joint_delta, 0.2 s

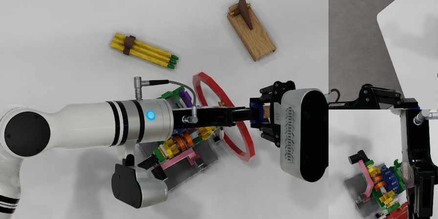R joints 67 50 -156 -119 -108 -34 175, 340 -98 230, 31 42 -85, 95 -7 31, 30. L joints -33 -109 100 79 -88 -64 -182, 342 -72 230, 9 -90 -43, 31 44 -85, 26. Camera 165 64 935, 27 -3 -96, -11 -99 0

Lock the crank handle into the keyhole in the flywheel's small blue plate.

R500500500500500500500470 L498491506500511511494500
